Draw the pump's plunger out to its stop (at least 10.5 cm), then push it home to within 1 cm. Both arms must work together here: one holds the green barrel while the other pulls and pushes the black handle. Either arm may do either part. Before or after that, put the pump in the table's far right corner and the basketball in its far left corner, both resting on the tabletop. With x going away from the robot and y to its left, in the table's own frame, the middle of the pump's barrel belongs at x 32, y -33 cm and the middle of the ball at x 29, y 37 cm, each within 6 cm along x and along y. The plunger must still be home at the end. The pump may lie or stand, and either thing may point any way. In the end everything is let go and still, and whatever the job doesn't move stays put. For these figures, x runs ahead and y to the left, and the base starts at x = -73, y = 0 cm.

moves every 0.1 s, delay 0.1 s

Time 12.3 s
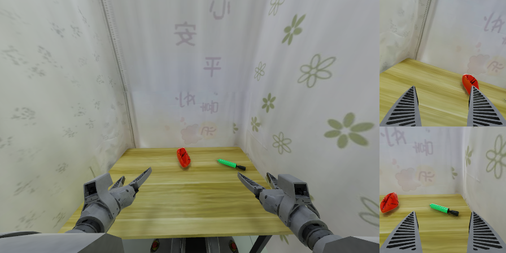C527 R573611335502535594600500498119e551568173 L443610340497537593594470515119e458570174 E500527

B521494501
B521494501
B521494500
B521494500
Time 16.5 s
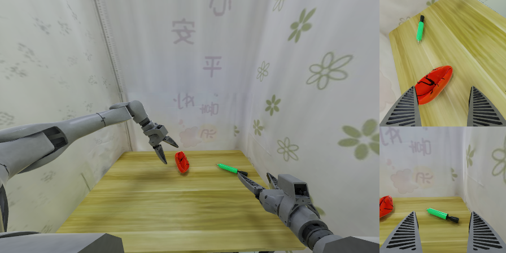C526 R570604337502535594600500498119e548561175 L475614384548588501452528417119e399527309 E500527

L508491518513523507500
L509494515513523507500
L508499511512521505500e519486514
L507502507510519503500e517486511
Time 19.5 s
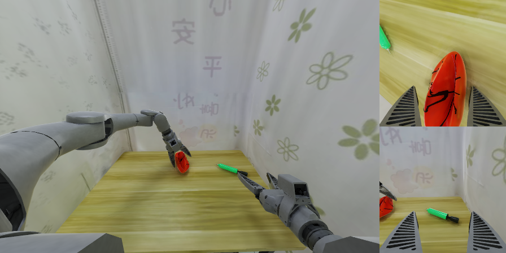C526 R570604337502535594600500498119e548561175 L488640392537593503416534457117e426526325 E500527

L497503500500500501486
L497503500500500501486
L497503500500500501486
L497503499500500501486
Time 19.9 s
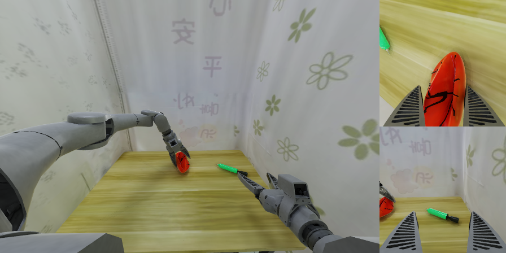C526 R570604337502535594600500498119e548561175 L488640392536593503416534457095e426526325 E500527

L498502499500500501486
L499502500500500500486
L499501500500500500486
L499501500500500501486
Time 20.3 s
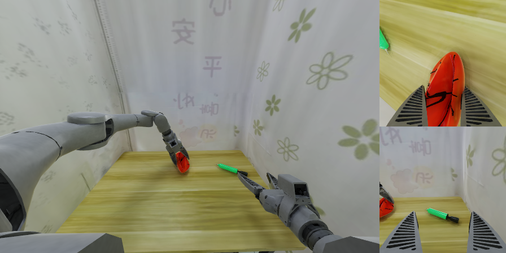C526 R570604337502535594600500498119e548561175 L488640392536593503416534457082e426527325 E500527

L499501500500500501493
L499500500500500500493
L499500500500500500493
hold
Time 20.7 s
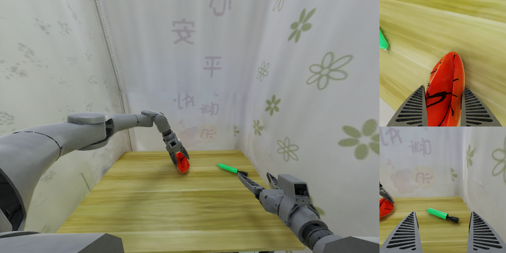C526 R570604337502535594600500498119e548561175 L488641392536593503416534457082e425526325 E500527

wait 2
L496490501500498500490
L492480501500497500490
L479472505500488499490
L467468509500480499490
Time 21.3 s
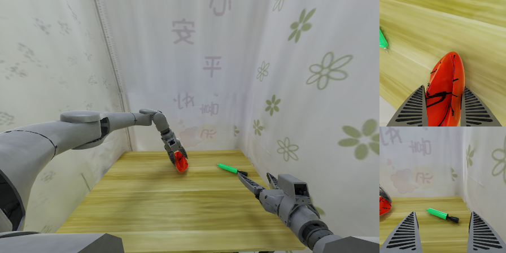C526 R570604337502535594600500498119e548561175 L483636391534594505419532452080e419524322 E500527

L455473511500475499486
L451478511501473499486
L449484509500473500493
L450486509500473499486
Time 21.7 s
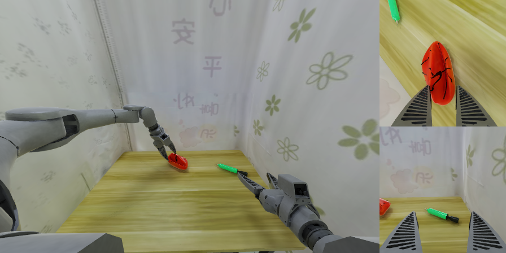C526 R570604337502535594600500498119e548561175 L467629395530594515437532429057e405519314 E500527

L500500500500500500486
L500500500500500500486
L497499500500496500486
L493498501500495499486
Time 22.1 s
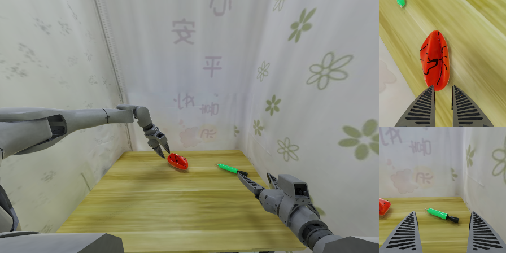C526 R570604337502535594600500498119e548561175 L459628396527594519445531422035e401518311 E500527

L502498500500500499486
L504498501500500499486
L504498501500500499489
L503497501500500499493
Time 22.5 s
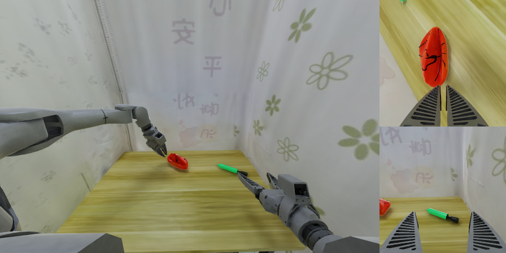C526 R570604337502535594600500498119e548561175 L458628396527594519447531421010e400518310 E500527

L503498501500500499495
L502499501
hold
hold
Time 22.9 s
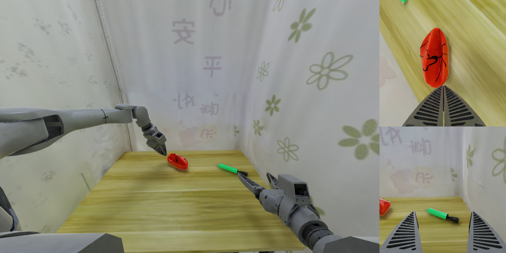C526 R570604337502535594600500498119e548561175 L459628396527594519447531421000e400518310 E500527

hold
L506490499498498497540
L511480498497496495540
L520471495494496492540
L528467490492498490540
L525478492493499491540
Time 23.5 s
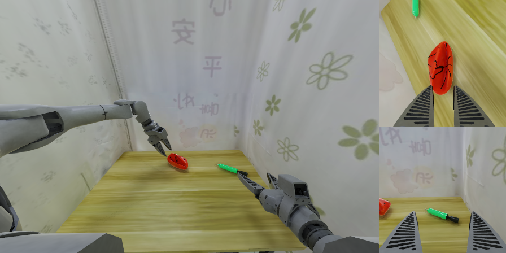C526 R570604337502535594600500498119e548561175 L466619393536592514454530417054e400516310 E500527

L519491494495500493540
L509499496497500497540e506496505
L503501498499501499528e504495503
L501496503501500500512
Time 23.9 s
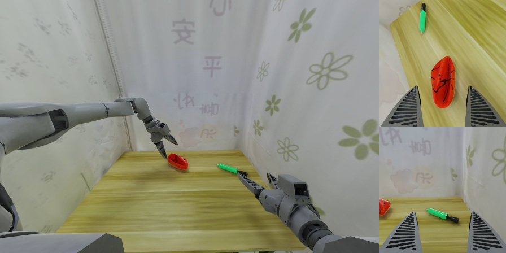C526 R570604337502535594600500498119e548561175 L472616390543590508456528415113e402515312 E500527

L500498501
hold
hold
hold
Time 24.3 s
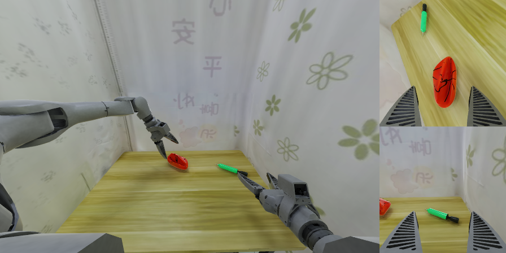C526 R570604337502535594600500498119e548561175 L472615391543590508456529415119e403515312 E500527

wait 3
L502509501
L504518502500501501500
L507532501
L510539501
L512542500
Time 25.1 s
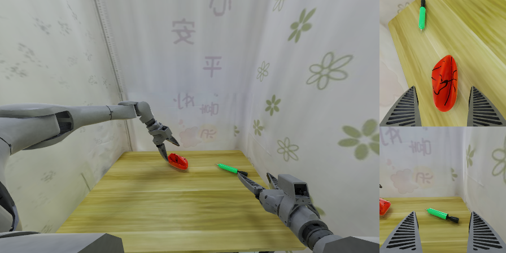C526 R570604337502535594600500498119e548561175 L475623392543590509456529415119e405518314 E500527

L514542500
L512534499
L509525499
L506518500e511506507
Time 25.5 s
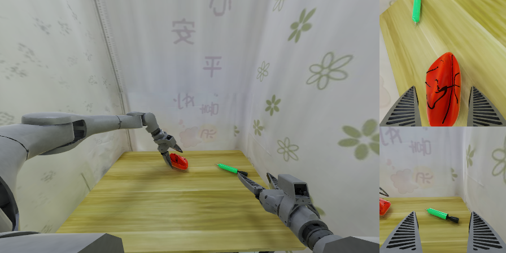C526 R570604337502535594600500498119e548561175 L480637392543590508456529415119e410524318 E500527

L505515500
L505505502500500500493
L503501501500500500493
L501501499499500500486
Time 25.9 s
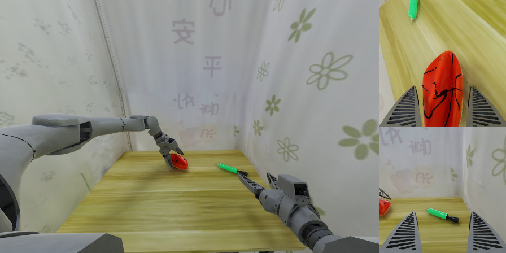C526 R570604337502535594600500498119e548561175 L481641392542590508455528415111e412525319 E500527

L501501499499500500486
L500501499500500500486
L500501499500500500486
L500501500500500500486
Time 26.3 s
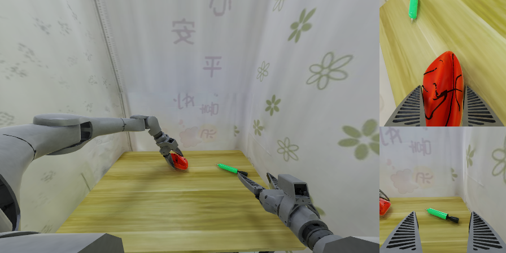C526 R570604337502535594600500498119e548561175 L481641392542590508456528415087e412525319 E500527

L500501500500500500486
L500501500500500500486
L500500500500500500486
L500500500500500500486
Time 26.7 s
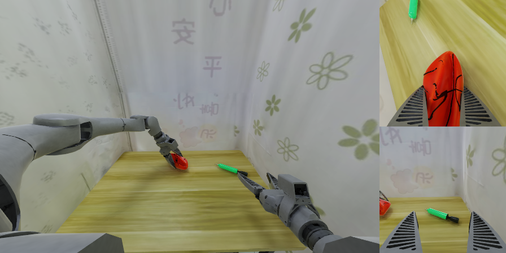C526 R570604337502535594600500498119e548561175 L481641392542590508456528415079e412525319 E500527

L500500500500500500493
L500500500500500500493
L500500500500500500493
hold
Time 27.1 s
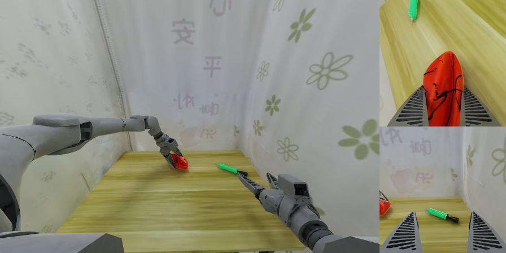C526 R570604337502535594600500498119e548561175 L481641392542590508456528415079e412525319 E500527

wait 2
L493492502499496500490
L485485504499492500490
L469483508499484500490
L458484511499477500490
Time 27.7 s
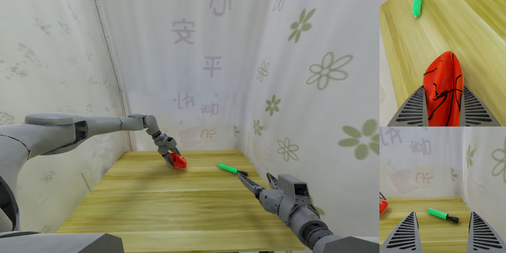C526 R570604337502535594600500498119e548561175 L475638393541591511466526410079e407523316 E500527

L450487513499473500490
L449490513499472500490
L448493512500472501490
L448494511500473501490
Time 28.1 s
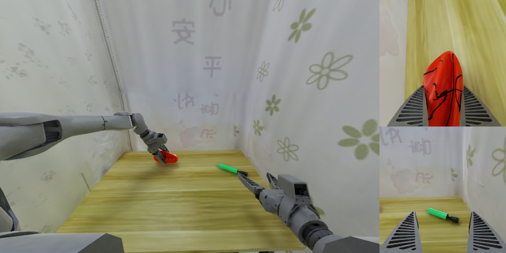C526 R570604337502535594600500498119e548561175 L458636397534591522498524403079e398520308 E500527

L447495509499473500490e482503479
L447496509499473499490e484506481
L446506502498473499490
L445505502498473500490
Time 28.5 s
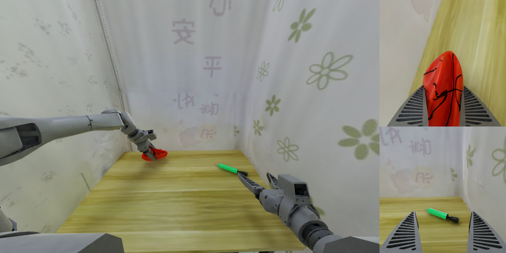C526 R570604337502535594600500498119e548561175 L437634402524591533534524409079e392521301 E500527

L445502504499473500490
L445502505500473500490
L444506504499473500490
L444508502499473500490
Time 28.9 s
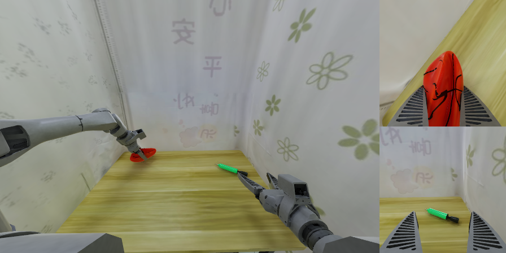C526 R570604337502535594600500498119e548561175 L413635405509592539569522432079e389522297 E500527

L455510501500479501490e499512498
L466513499499484501490e500513500
L481521494498491500490
L490517497499495500490
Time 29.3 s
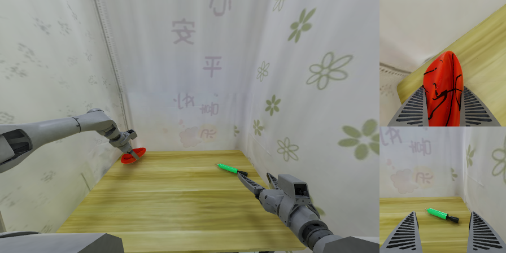C526 R570604337502535594600500498119e548561175 L399638406499592540583523449079e389524297 E500527

L498507502500498499540
L501501503501499499540
L502499503501500499529
L502499502500500500507
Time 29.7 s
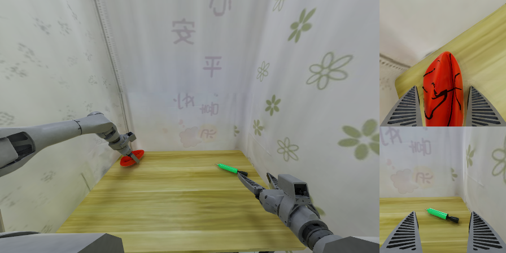C526 R570604337502535594600500498119e548561175 L397642405498592539585522452115e389526297 E500527

L502499502
L500499502
hold
hold
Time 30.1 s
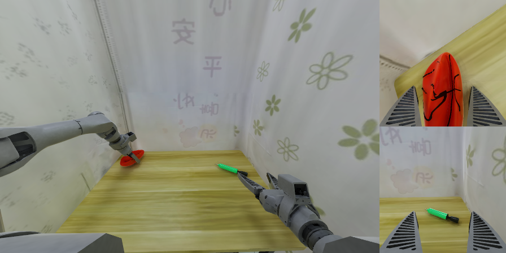C526 R570604337502535594600500498119e548561175 L397642406498592539585522452119e389526298 E500527

hold
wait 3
R500500500501499496460 L501490497
R500500500501498492460 L502480495
R499500500502495486460 L511464492500503499500
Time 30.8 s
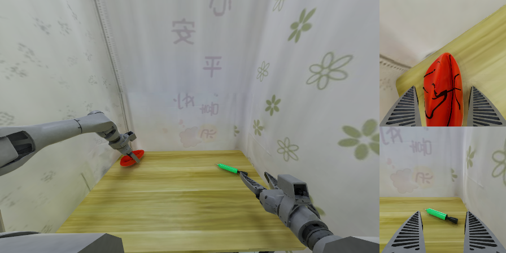C526 R571604337503535594600494499075e550561174 L397638405497592539584523451119e388524296 E500527

R499500500503494481484 L521452489499505498500
R497501500503493478494 L535452490499509499500
R496501500503492477500 L547457491499512499500
R496500500503492476500 L558469491499515498500
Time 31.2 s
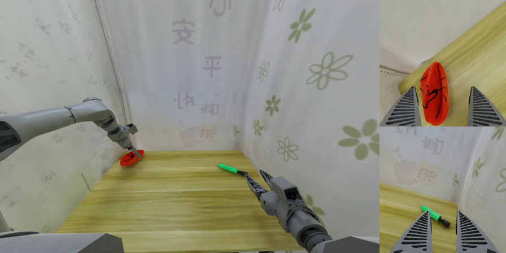C526 R572604337504530595593464507059e558559172 L411621400504593536578519441119e387518294 E500527

R496500500503493476500 L562478492500516498500
R496501500503494476500 L566486492500517498500
R497501499502494475500 L567491491500517498500
R497501499502494475500 L569494492500517498500
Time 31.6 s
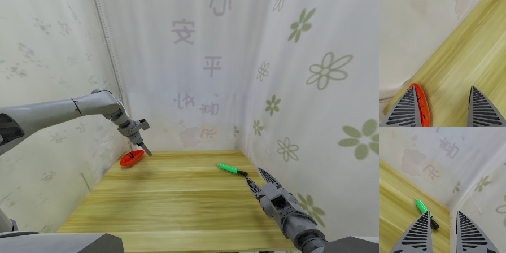C526 R572603337506524597573433513059e566557171 L436615395515593533564517425119e389515296 E500527

R498502499502494476500 L569496492501518498500
R498503500502495476500 L570498491501519497493
R499502500502495475500 L570499490501519496493
R500500501502496475500 L570500490501519496486e514511518
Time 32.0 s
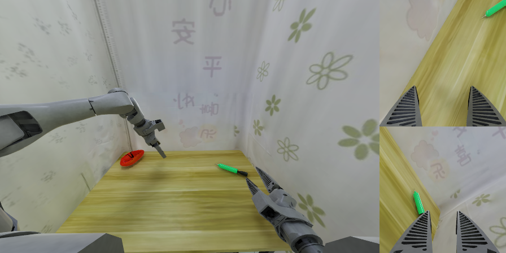C526 R573603337507520598547413515059e571557171 L460614392525592530547516413114e393516302 E500527

R499500500502496476500 L570501490501519496486e516513520
R500501501502497478500 L571507485500519495486
R500501501502497479500 L570506486501518495486
R500501501502498484500 L569506487501518495486
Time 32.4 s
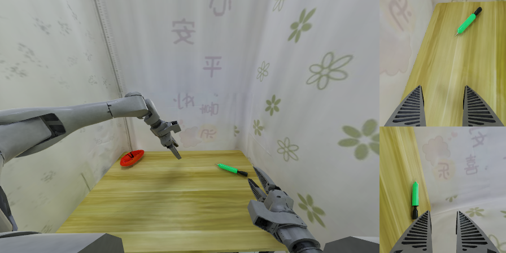C526 R573602337508515599514402514059e575558172 L487615387537590523524515404090e399520309 E500527

R500501500501499490500 L569506486500519494486
R500501500500500495500 L568507486500520494486
L568507485501520494486e531519521
L569508484500519493488e534522520
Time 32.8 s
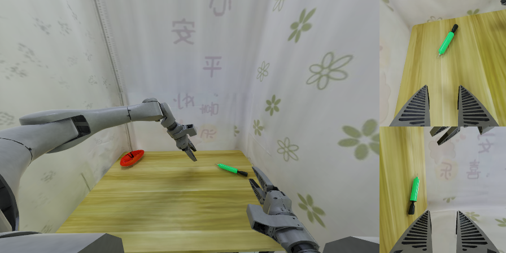C526 R573602337508513599501401513059e575559173 L516617382549586512495516401062e412524318 E500527

L570511481499519492493
L569513482499520492500
L567514481498521493500
L556515484498518494500
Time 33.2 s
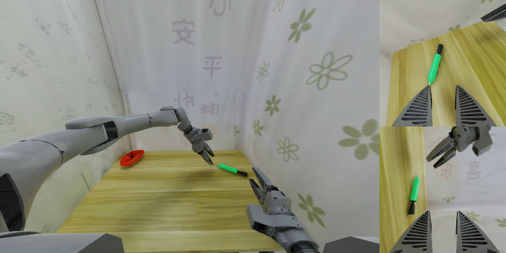C526 R573602337508513599501401513059e575559173 L539621376558581498474516405055e426531324 E500527

L547516486499515494500
L529515490499510496500
L517512492499506498500
L508506496
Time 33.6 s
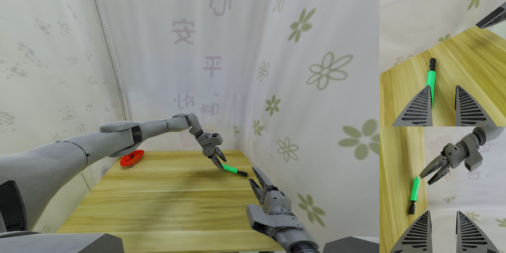C526 R573602337508513599501401513059e575559173 L554627371561578485457517411055e443535328 E500527

L504503497
L501501499
hold
hold
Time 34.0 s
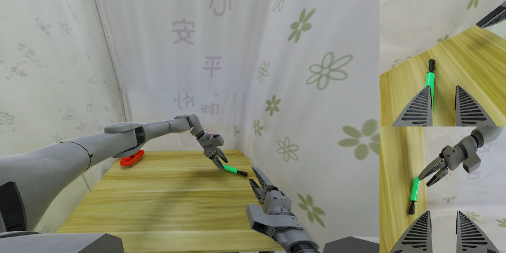C526 R573602337508513599501401513059e575559173 L555627370562577485457517411055e445536328 E500527

hold
B506498500
B511498500
B516498500
B520498500
B521498500
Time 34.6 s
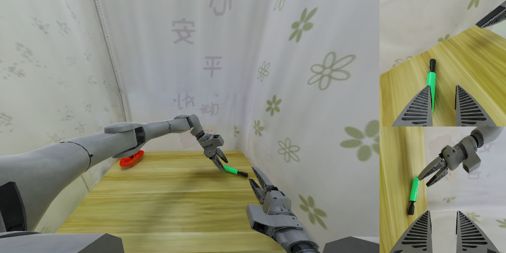C526 R575602338508513599501401513059e578559173 L557627370562577485457517411055e447536327 E500527

B522498500
B522498500
B522499500
B522499500
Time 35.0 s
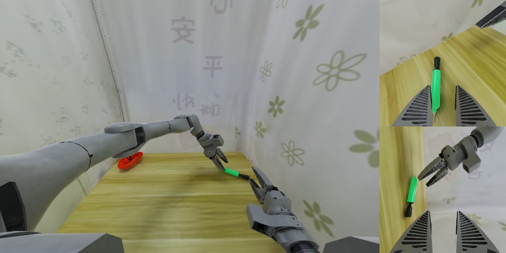C527 R572606341508513599501401513059e574563176 L554632374562577484457517412055e444540331 E500527

B522499500
B522499500
B522499500
B517499500
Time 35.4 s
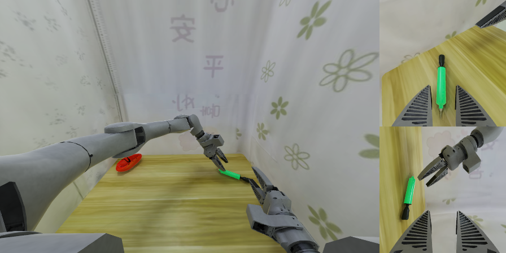C526 R576599340508513599501401513059e578556176 L558625373562577485457517411055e448533330 E500527

B512499500
B507499500
hold
hold
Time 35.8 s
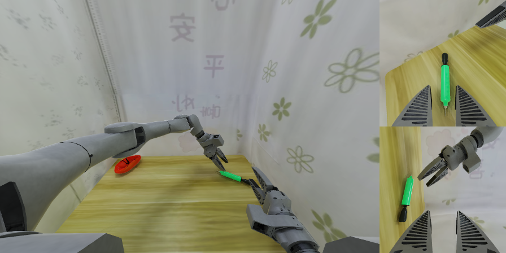C527 R575605336507513599500401513059e580562172 L557630369562577486458517411055e448539324 E500527

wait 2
L505507497
L509514495498500499500
L515523493
L518529491
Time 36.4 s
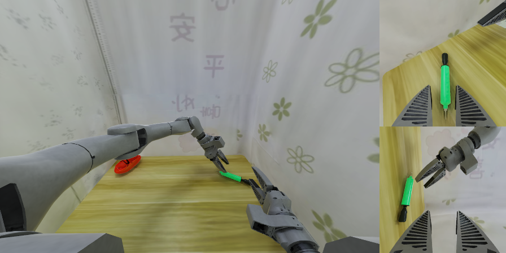C527 R575605336507513599500401513059e580562172 L560635367562577485458516410055e451541324 E500527

L516525492
L512520495499500500500
L508515498e519503498
L506513497
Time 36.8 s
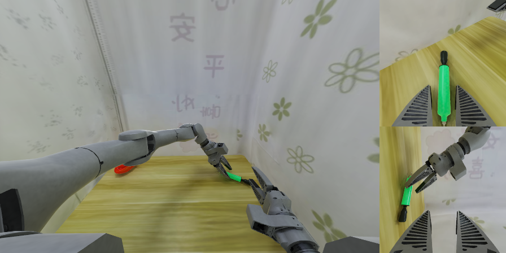C527 R575605336507513599500401513059e580562172 L564643365562577484458515410055e458545323 E500527

L505504501500500499460
L503500501500500499460
L502500499500500499466
L501500499500500499474
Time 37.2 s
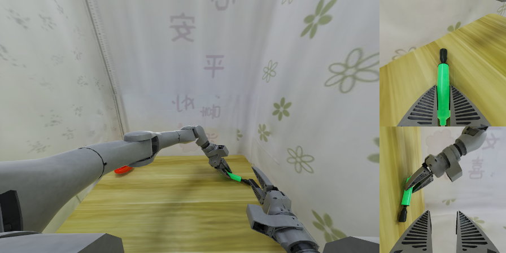C527 R575605336507513599500401513059e580562172 L565646365562577484458515411027e461545322 E500527

L501499500500500500475
L501499500499499500475
hold
hold
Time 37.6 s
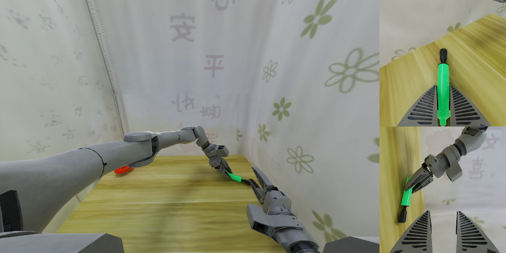C527 R575605336507513599500401513059e580562172 L565646365562576484458515410027e461545322 E500527

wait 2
R493504505 L498492501
R486508509 L497484501
R478512517 L490474503500496500490
R473515523 L483468505500493500490
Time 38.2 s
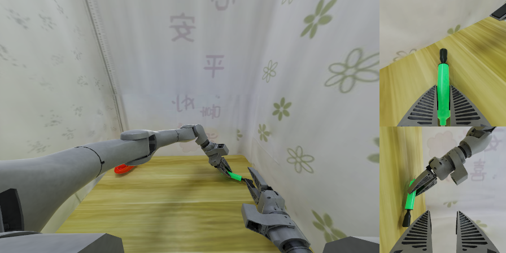C527 R571608338506514599500401514059e577566174 L564642364563576484459514410027e456543323 E500527

R472516529 L469467510500489500490
R472516532 L461468512500486500490
R476514535 L452472513500484501490
R480512537 L448475513500483501490
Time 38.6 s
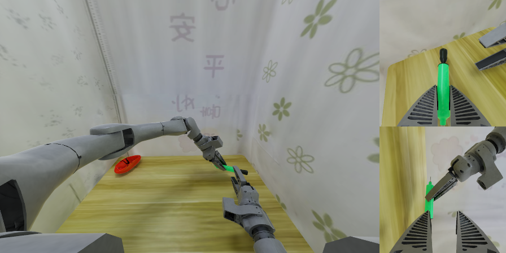C527 R557616350506514599500401514059e568581184 L551628368565576495477513404027e433538321 E500527

R488506531 L448480513500484501490
R495502524 L449484512500486501490
R498500512 L460490510500490500490e468501482
R498499505 L471495507500494500490e479504487
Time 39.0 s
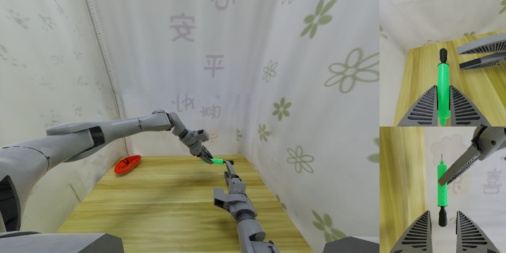C527 R554618359507514599500401514059e563589192 L533620373565576507496513401027e416535315 E500527

L485503501
L495502501
hold
hold
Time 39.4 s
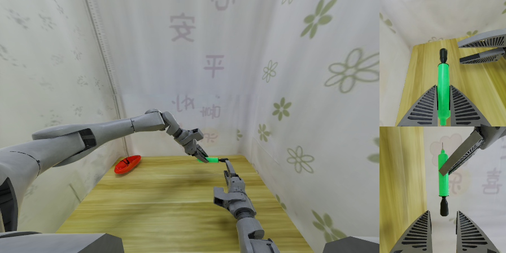C527 R554618360507513599500401513059e563590193 L529620373564576508498512401027e412536312 E500527

hold
hold
hold
hold
